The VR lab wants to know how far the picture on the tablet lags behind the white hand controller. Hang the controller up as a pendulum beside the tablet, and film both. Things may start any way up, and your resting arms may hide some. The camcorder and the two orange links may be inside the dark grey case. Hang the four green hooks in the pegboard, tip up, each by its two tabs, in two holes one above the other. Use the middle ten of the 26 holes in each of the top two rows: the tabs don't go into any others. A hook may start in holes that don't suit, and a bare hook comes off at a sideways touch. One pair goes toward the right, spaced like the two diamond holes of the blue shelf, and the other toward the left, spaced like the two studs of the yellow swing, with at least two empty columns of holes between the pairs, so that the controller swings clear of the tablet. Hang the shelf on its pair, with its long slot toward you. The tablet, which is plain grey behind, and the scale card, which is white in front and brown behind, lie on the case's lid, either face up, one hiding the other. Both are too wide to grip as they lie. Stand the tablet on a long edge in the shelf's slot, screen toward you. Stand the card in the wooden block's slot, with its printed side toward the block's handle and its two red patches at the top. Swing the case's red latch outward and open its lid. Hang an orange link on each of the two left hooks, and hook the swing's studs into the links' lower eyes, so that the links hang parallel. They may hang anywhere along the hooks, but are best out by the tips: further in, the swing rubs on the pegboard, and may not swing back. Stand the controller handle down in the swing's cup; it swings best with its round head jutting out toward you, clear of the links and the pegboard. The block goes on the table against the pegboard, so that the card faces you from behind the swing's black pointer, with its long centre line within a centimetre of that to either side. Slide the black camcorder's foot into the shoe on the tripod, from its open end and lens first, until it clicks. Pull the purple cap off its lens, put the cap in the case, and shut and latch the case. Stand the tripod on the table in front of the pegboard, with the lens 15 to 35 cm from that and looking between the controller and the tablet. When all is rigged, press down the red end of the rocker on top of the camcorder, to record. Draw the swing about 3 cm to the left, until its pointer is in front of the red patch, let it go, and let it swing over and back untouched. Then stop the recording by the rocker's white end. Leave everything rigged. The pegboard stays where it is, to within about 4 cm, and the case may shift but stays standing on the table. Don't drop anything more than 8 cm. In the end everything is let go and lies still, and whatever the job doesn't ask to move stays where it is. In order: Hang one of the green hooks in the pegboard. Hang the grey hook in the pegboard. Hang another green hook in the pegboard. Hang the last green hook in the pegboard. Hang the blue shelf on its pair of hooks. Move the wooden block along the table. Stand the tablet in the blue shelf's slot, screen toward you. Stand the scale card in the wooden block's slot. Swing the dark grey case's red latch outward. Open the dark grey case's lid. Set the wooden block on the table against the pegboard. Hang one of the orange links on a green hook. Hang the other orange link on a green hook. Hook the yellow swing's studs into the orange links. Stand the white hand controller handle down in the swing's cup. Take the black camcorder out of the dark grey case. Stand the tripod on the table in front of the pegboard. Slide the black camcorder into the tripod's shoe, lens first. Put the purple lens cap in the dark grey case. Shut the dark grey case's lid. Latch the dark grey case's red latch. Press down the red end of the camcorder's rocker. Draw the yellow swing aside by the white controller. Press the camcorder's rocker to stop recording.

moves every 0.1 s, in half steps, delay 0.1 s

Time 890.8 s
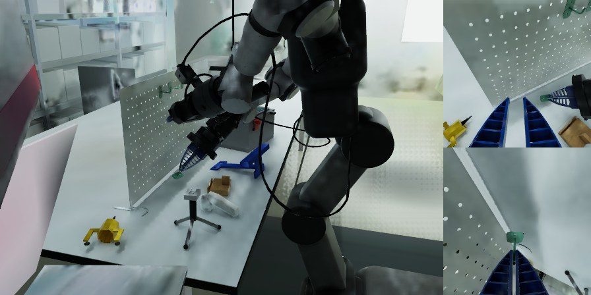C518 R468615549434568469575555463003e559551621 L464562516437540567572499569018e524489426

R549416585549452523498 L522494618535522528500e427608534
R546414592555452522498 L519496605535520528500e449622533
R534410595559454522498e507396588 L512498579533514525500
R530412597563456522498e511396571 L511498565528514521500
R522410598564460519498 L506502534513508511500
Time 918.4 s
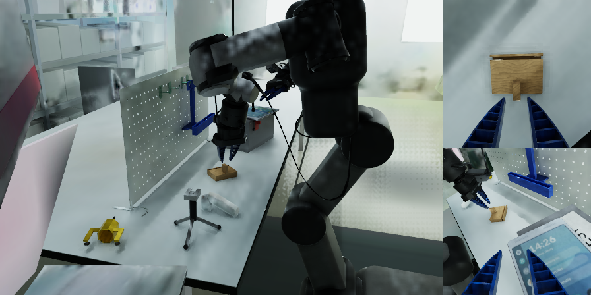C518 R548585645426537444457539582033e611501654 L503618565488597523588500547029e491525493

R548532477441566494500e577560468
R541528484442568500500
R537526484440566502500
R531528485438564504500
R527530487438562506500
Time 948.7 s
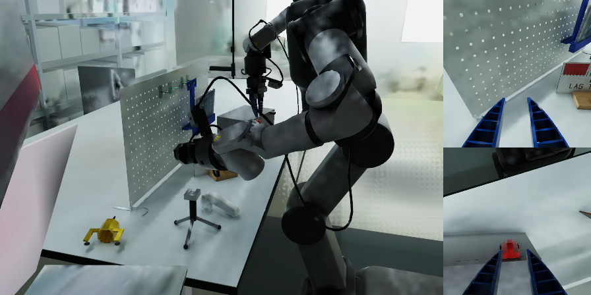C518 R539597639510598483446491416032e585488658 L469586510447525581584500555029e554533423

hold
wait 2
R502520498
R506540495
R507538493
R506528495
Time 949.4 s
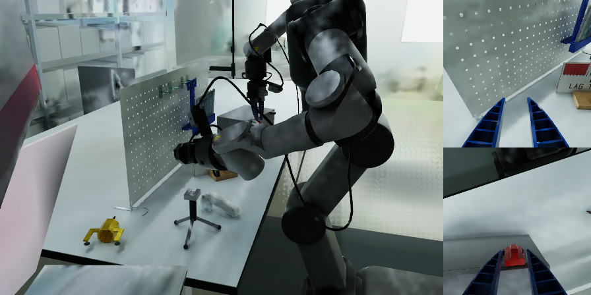C518 R539602638510598483446492416032e585490658 L469586510447525581584500555029e554533423

R502516498
R502506500
R500502500500500500494
R500502500500500500494
R500500500500500500487
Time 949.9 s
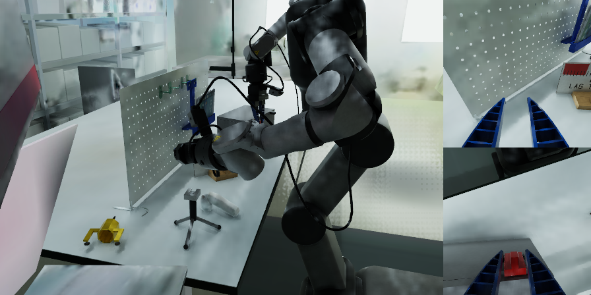C518 R540604638510598483446492416027e584491658 L469586510447525581584500555029e554533423

R500500500500500500487
R500500502500500502488
R500500502500500502491
R500500500500500500493
R500500500500500500494
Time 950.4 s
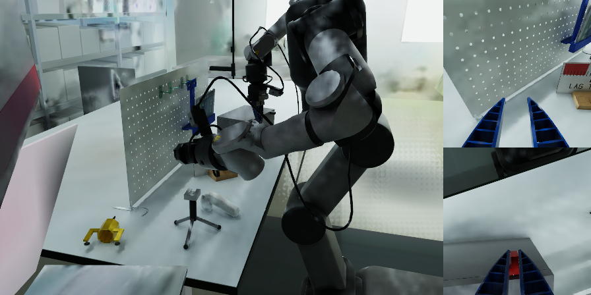C518 R540604638510598483445491417011e584491658 L469586510447525581584500555029e554533423

R502500500500500500495
R502500500500500500495
R502502498505500508504
R504504498509500513500
R508504495514500523500
R508506495519498530500
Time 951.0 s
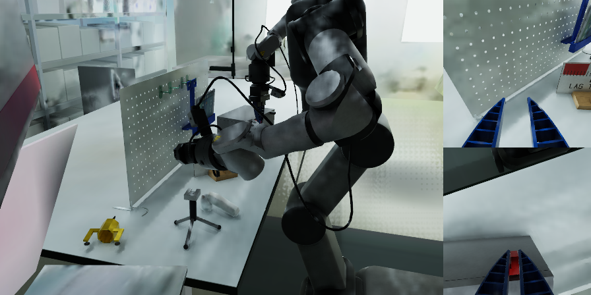C518 R540605638496600493446492416011e589489658 L469586510447525581584500555029e554533423

R513506491519498530500
R515508490519498530500
R515508490515498525500
R515506490510500519500
R513504491505500508500
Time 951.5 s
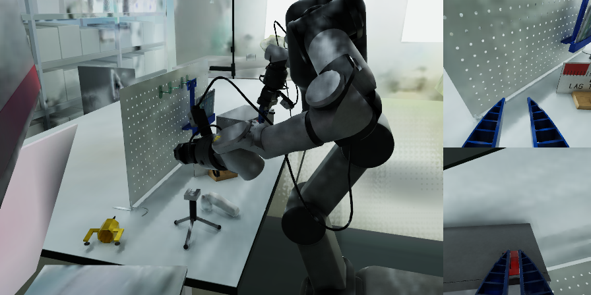C518 R541606637473596507448492415011e595487658 L469586510447525581584500555029e554533423

R511502493
R505502493498500498520
R503502494498500498520
R502500496500500500513
hold
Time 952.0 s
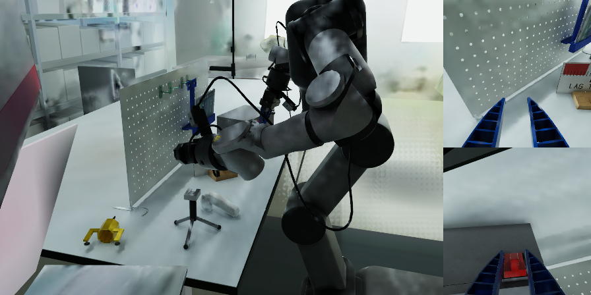C518 R542606637474596508448493415030e595487658 L469586510447525581584500555029e554533423

hold
hold
hold
R508476497
R514452497
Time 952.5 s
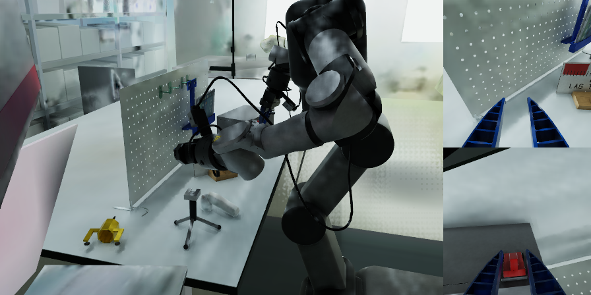C518 R544603636475596507448493415030e596485657 L469586510447525581584500555029e554533423

R504464500
R496486500
R496496498
R496498500
R496498500
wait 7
R510500503488518499494
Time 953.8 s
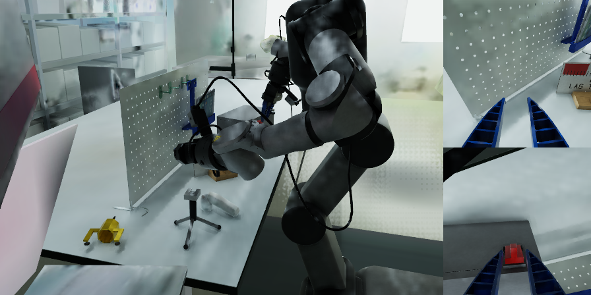C518 R544600636474596507448493415030e600481655 L469586510447525581584500555029e554533423

R521500506478538498494
R534500519472548497500
R548502519466550498500
R553502531476522504500
R558504532487492509500
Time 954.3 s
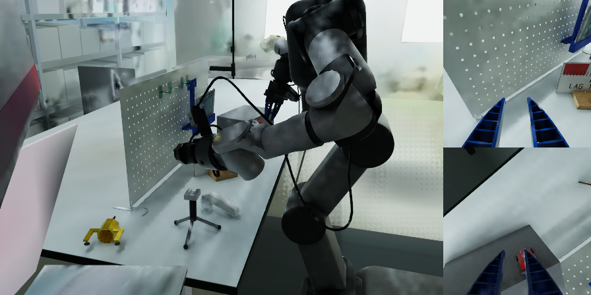C518 R551600637472595489426472439025e604475653 L469586510447525581584500555029e554533423

R553506529495486507500
R541506528501484506500
R539504524501478508500
R543504524499472508500e460490504
R559508542493476513500e477510508
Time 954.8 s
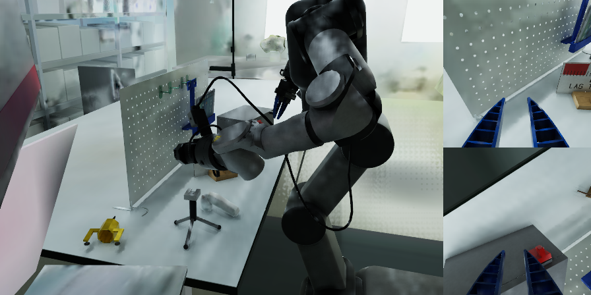C518 R559599643465592481443463426025e603471651 L469586510447525581584500555029e554533423

R567508567492488517500
R546512559491526525500
R524516538485558532500
R516514516480568536500
R514508515482570538500
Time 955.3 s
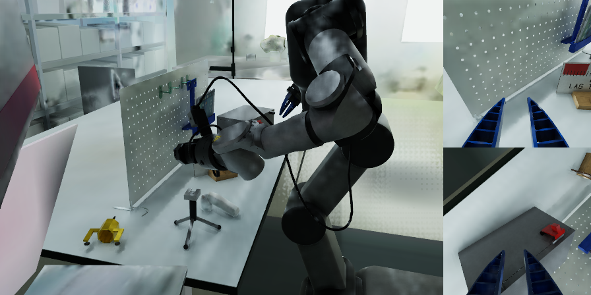C518 R565600656435575487440439448025e605482654 L469586510447525581584500555029e554533423

R515504512482570540500
R513500513480570540500
R512502515480566540500
R506506515482564542500
R500506518486556540500
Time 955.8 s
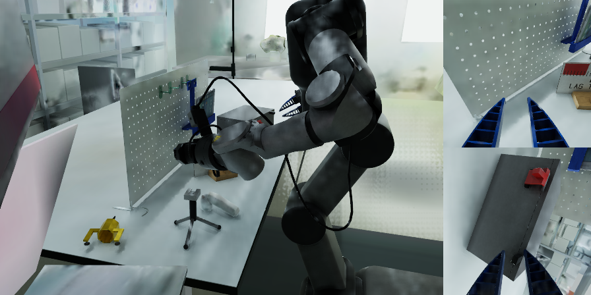C518 R566599662415545528453412496025e615503653 L469586510447525581584500555029e554533423

R496504519486548536500
R493502525491540531500e529558471
R491502525495532527500e525552471
R498502518497518514500
R500502504
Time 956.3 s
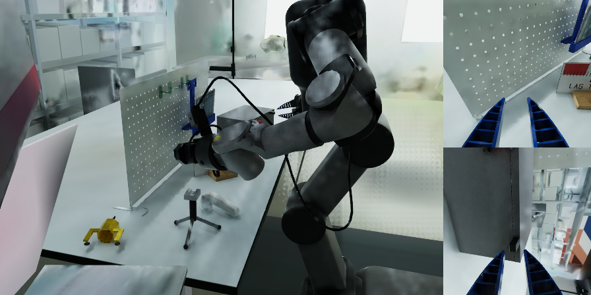C518 R564599668419526552478403514025e621518648 L469586510447525581584500555029e554533423

hold
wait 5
R483506512
R466512522
R462508522
R471506515
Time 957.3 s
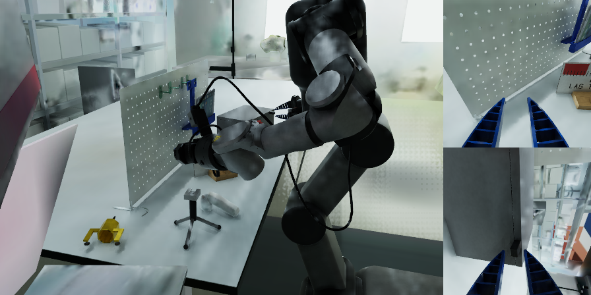C518 R560601671419526553478404514025e620519648 L469586510447525581584500555029e554533423

R485504508
R494500503
R498490500498500496500
R496478500495500494500
R494468501495498492500
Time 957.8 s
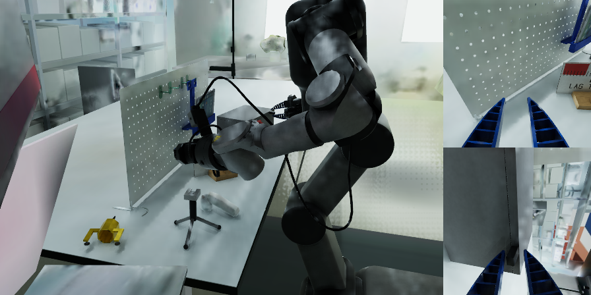C518 R558599672420529553476404516025e618515650 L469586510447525581584500555029e554533423

R492464503495498490500
R488452505493500487500
R485442508490500485500
R475432511488498483500
R467426515488498481500
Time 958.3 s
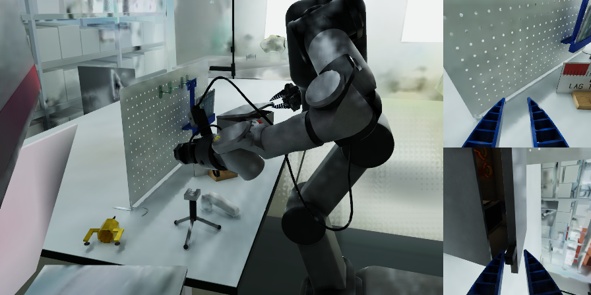C518 R555586674426546549462411526025e608490653 L469586510447525581584500555029e554533423

R458422521488498481500
R452424521488498481500
R448430524490496481500
R444434526490496481500
R441440530488496481500e424398432
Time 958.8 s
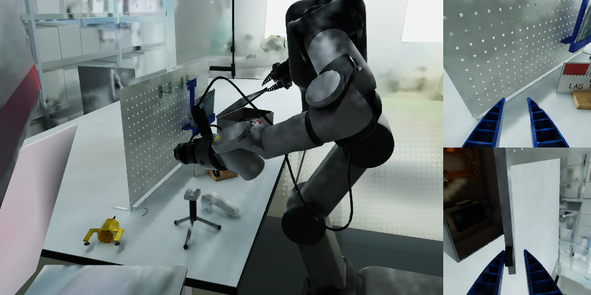C518 R545570681437565542447424537025e592460646 L469586510447525581584500555029e554533423

R437442535490496481500e434416430
R436454539492496477500
R430456544492496479500
R424460546492496481500
R425466548492498483500
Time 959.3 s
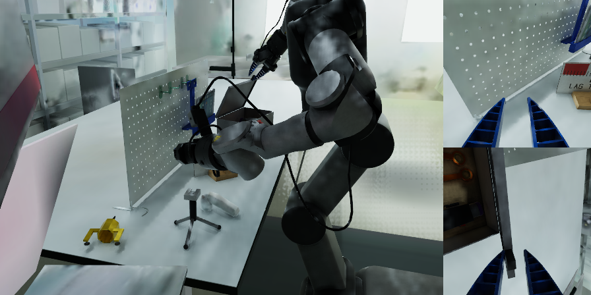C518 R532563689451581533433441545025e586450638 L469586510447525581584500555029e554533423

R428476542491498487500
R431482535491498491500
R441488528493498493500
R452492523493500493500
R468500519493500493500
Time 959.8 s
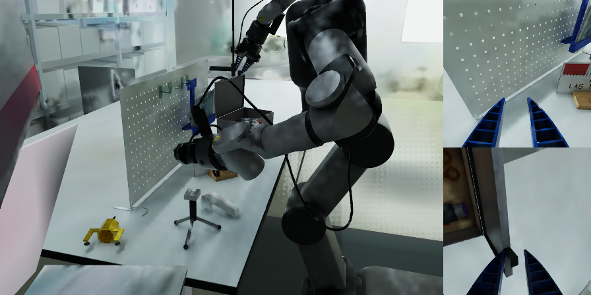C518 R517560698462589525425454548025e594462648 L469586510447525581584500555029e554533423

R472502517495500494500
R485502510
R494500503
hold
hold
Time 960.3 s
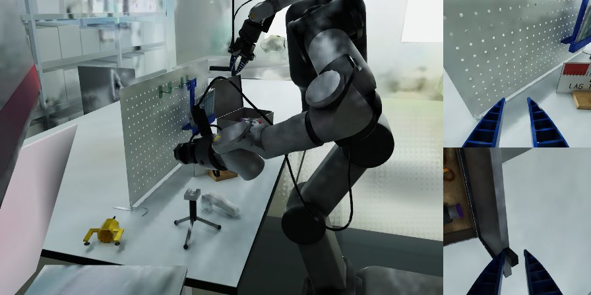C518 R514560700463590524425456549025e593469652 L469586510447525581584500555029e553533423

hold
hold
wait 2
R506488497500500500512 L510510515487516513510
R510478495500500500512 L521518532477532529510
R509470491500498500507 L527524543470546537506
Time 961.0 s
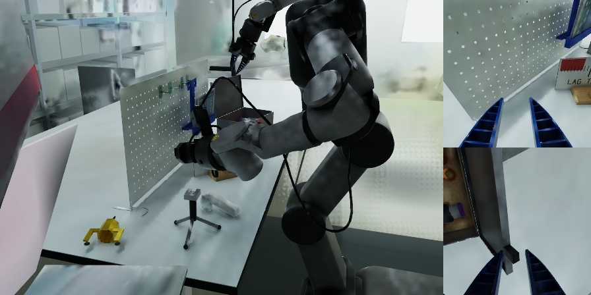C518 R516557699464590524425457550035e594466651 L472588515457528586590518539038e547532423

R509468491 L531528549464554542500
R504478463500484500485 L531528549461558546500
R499488434500470498485 L531526549461562548500
R499520410497452494492 L531526549463564550500
R497546398495436492500 L529526549465564550500e427488528
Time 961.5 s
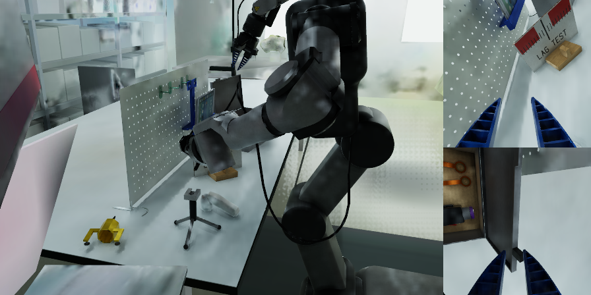C518 R516555688462591515415459532022e596465649 L481595526487546588581557483039e531529426

R500580400491432487500 L529526549467564550500e431490533
R499598410492430483500 L530524551469564551500
R496608420494430483500 L531522551469564551500
R494612428494430483500 L531522551469564551500
R489614431492432483500 L532522553473564553500
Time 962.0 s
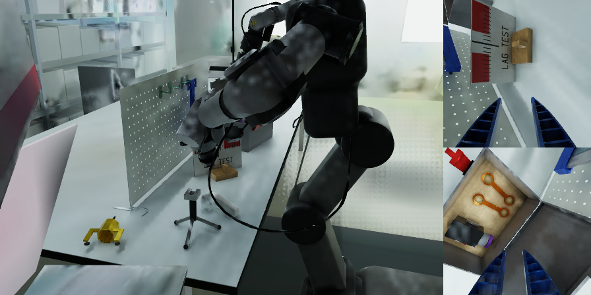C518 R518581666478597490407476472022e594488656 L489603538507570571523568430039e514527436

R485614435494432481500 L534524553476566555500e454520559
R488604445496438480500 L534526553476564557500e464532562
R489592453498446480500 L534524557478560557500
R494576466500456484500 L536524559480560558500
R495564470501464486500 L538526560482560558500
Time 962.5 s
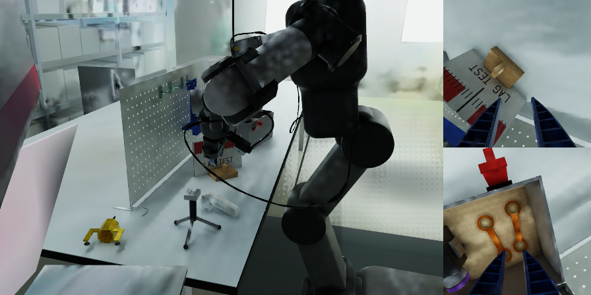C518 R517607654504598482432489428022e579515656 L497611551499587549447541426039e503533453

R497534486501480492500 L538526556486554556500
R495508492 L536524553487548552500
Re494480505 L530522541490538541500
Re494476505 L528518535494530535500
R501498508 L514510517496516519500
